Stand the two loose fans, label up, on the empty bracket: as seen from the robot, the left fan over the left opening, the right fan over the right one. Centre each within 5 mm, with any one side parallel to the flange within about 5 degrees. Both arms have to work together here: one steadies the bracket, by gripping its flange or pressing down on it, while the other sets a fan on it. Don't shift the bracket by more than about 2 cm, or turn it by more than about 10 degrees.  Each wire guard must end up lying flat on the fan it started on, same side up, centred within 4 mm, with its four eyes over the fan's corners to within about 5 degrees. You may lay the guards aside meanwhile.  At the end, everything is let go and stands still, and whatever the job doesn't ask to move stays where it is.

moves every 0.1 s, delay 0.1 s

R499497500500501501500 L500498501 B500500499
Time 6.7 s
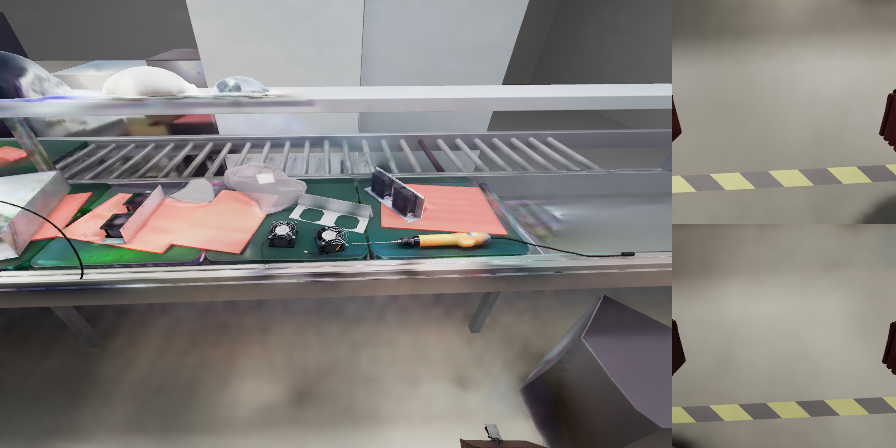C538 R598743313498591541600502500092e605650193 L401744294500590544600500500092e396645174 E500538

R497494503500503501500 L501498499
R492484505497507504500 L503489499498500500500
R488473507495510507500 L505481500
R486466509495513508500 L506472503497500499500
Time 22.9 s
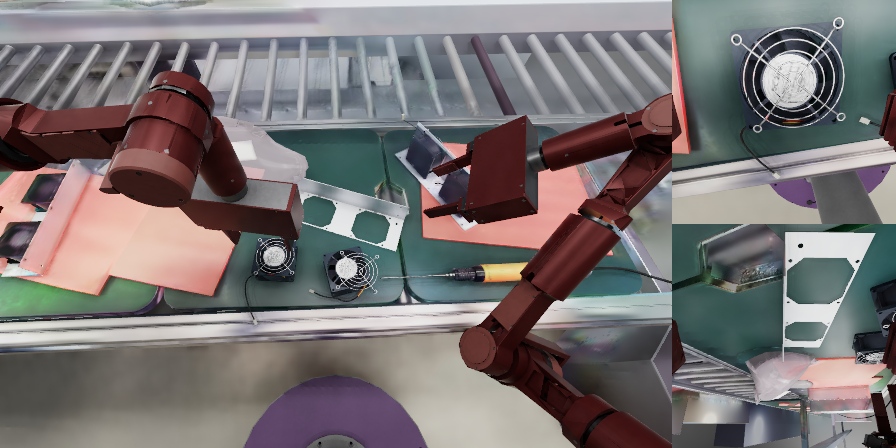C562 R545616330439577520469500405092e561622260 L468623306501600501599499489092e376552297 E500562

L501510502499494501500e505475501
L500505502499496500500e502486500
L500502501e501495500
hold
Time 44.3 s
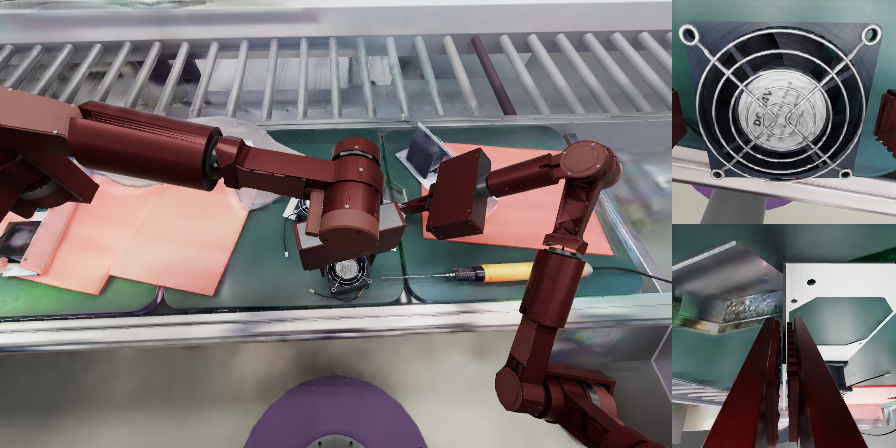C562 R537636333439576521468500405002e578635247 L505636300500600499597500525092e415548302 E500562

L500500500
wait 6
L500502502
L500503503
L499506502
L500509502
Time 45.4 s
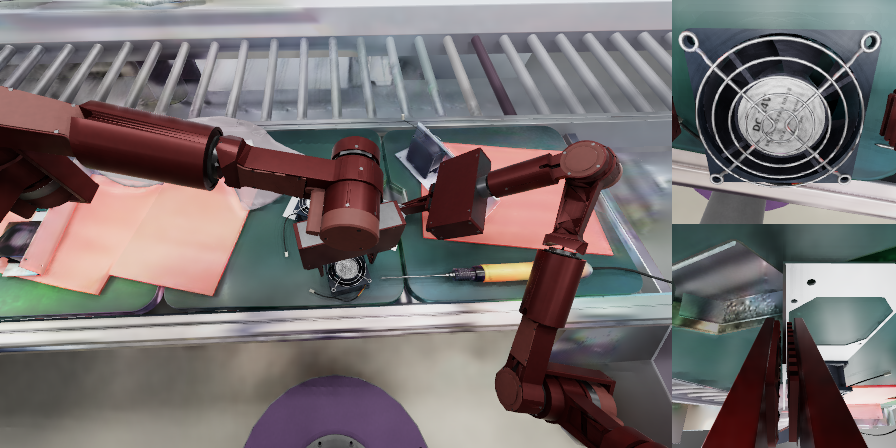C562 R537636333439576521468500405002e578635247 L505637302500600500597500526092e415549302 E500562

L500505501
L500505500
L500507500
L500505500
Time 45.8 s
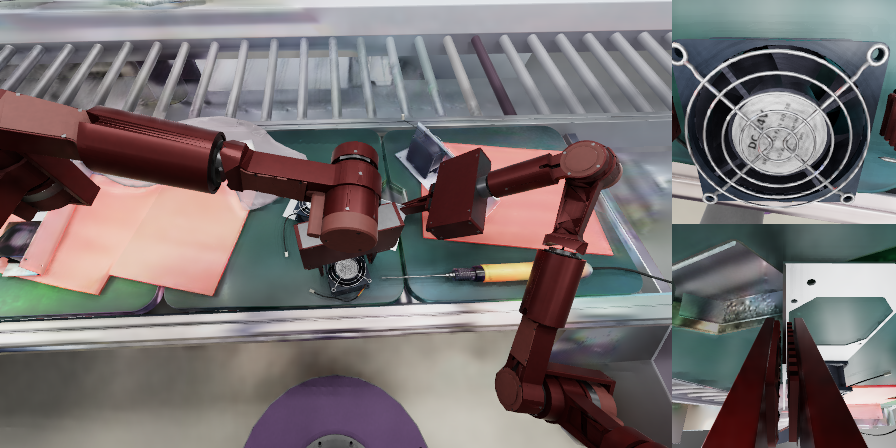C562 R537636333439576521468500405002e578635247 L505640302500600500597500525092e415549302 E500562

L500502500
L500502500
L500501500501501500478
L500501500500501500478
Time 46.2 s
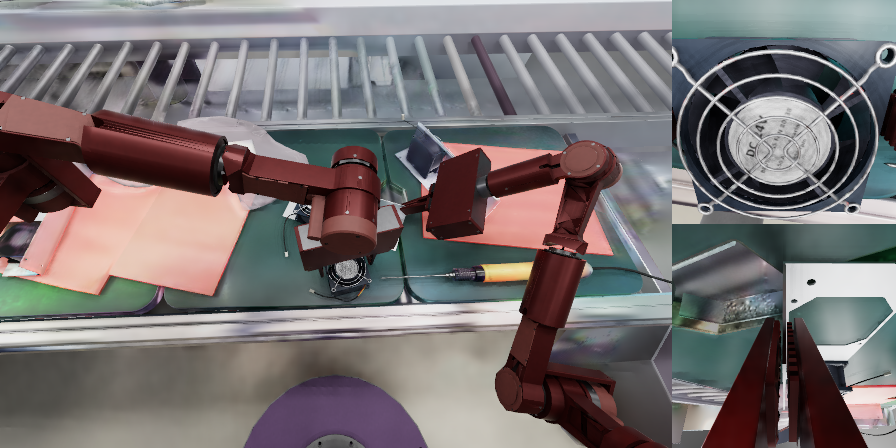C562 R537636333439576521468500405002e578635247 L504640302500600501597500525080e415550302 E500562

L500501500500500500492
L500500500500500500492
L500500500500500500492
L500498500
L500495500
L500489500
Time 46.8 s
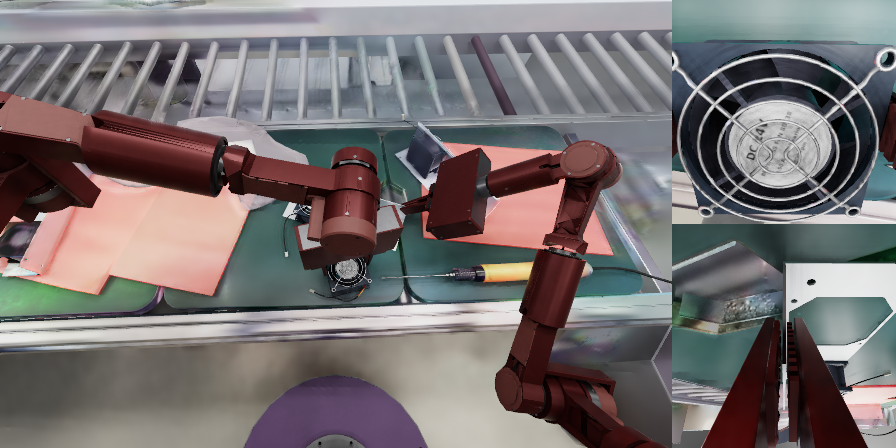C562 R537636333439576521468500405002e578635247 L505640302500600501597500525080e415550302 E500562

L500483500
L500487500
L500493500
L500497500
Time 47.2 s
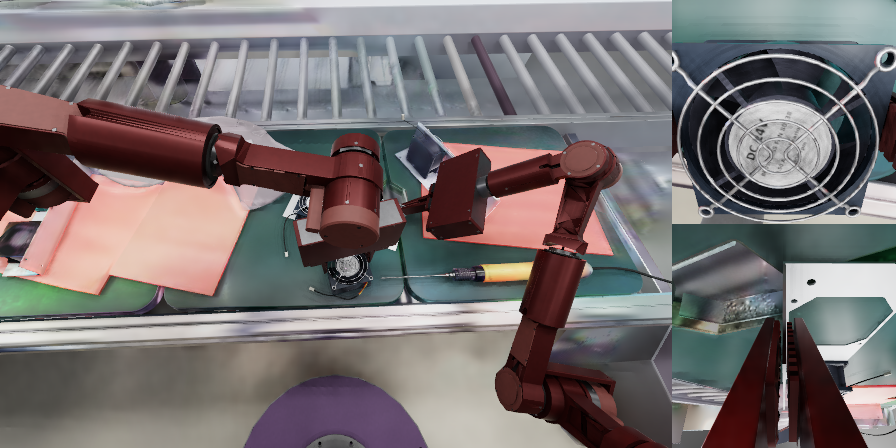C562 R537636333439576521468500405002e578635247 L505635302500600500597500525080e415548302 E500562

hold
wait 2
L501500502500501500490e501500500
L504501506500504500490e504501500
L508502512500508500490e509501499
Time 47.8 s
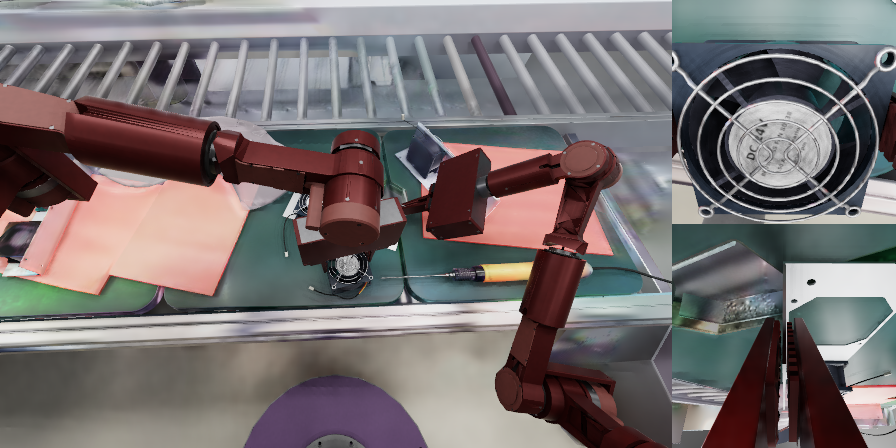C562 R537636333439576521468500405002e578635247 L505635303500600500597500522080e416548302 E500562

L512502517499511500490e514501498
L515502521499513501490e518502498
L516502523500515501490e520502497
L516502523500517500490e520502496
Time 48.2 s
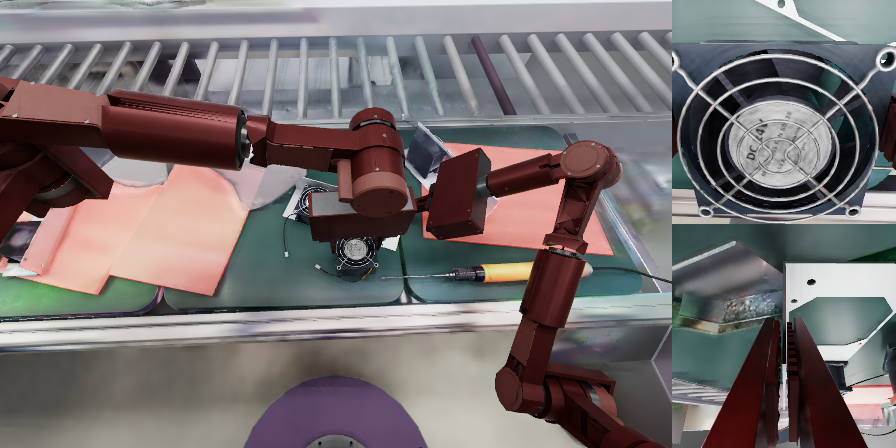C562 R537636333439576521468500405002e578635247 L511635313499600500600501501080e422548301 E500562

L516501523500516500490e519502496
L515501522500515500490e519502496
L513501520500514499490e517501496
L510500516500512499490e514501496
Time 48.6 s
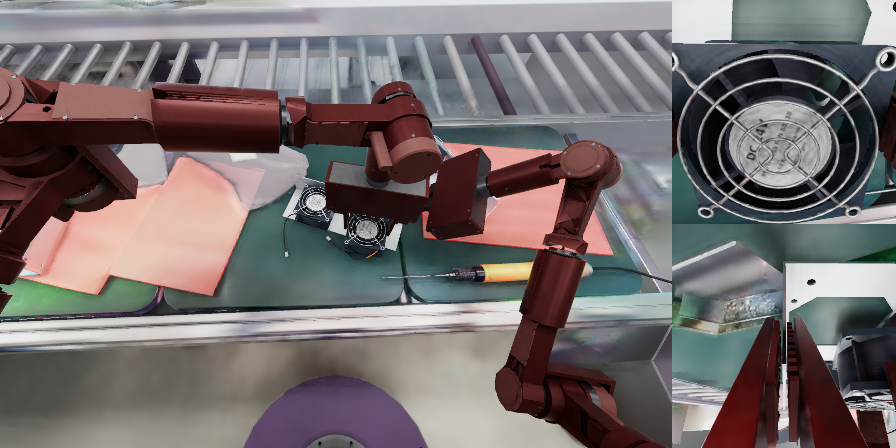C562 R537636333439576521468500405002e578635247 L517635323500600501597500477080e430548299 E500562

L507499512500509500490e511501497
L505500507500505500490e508501498
L502501502e503501499
hold
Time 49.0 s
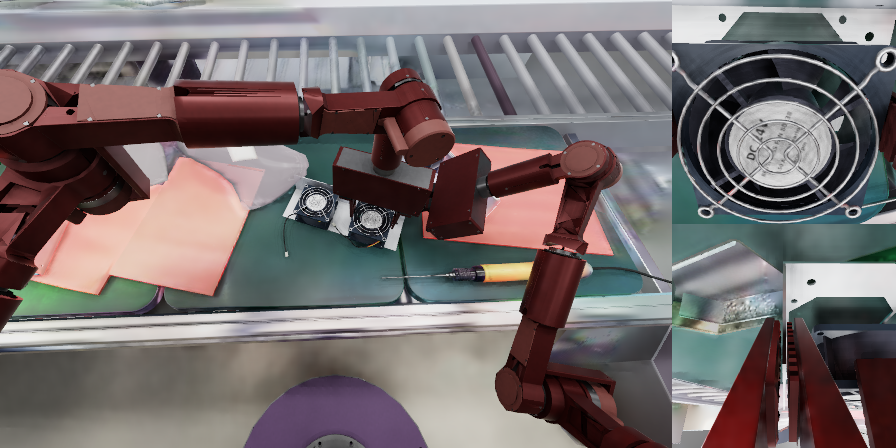C562 R537636333439576521468500405002e578635247 L519635327500600501595500468080e433548298 E500562

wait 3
L501501501
L501502502
L501503503
L501503504
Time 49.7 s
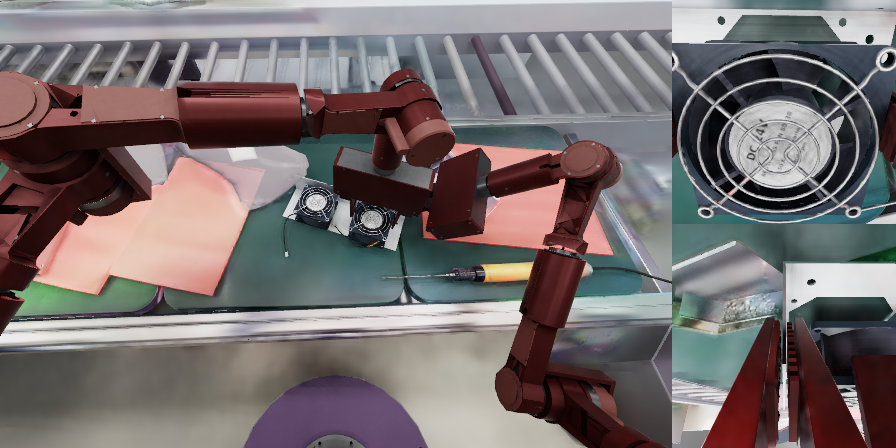C562 R537636333439576521468500405002e578635247 L519636327500600501595500468080e434549298 E500562

L501503504
L501503503
L501502502
L501502502
